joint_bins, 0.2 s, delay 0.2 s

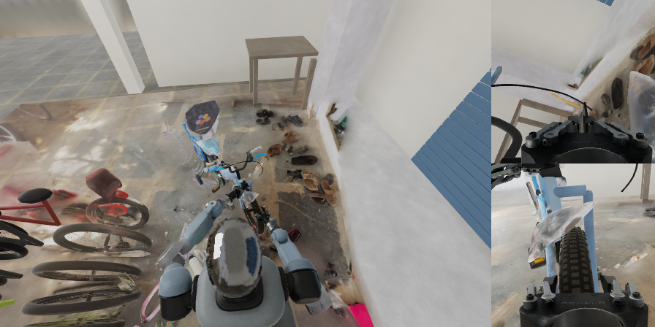R joints -62 71 13 86 21 -6 -5, 569 -140 393, 88 34 -34, 33 -94 -9, 61. L joints 22 -69 19 -70 33 -13 7, 677 -78 545, 66 -73 -17, -35 -10 -93, 8. Camera -130 -27 1670, 67 -4 -74, -9 -100 -3

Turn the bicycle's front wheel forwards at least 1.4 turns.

117 124 129 132 128 133 129 108 128 128 128 128 128 128 128 0
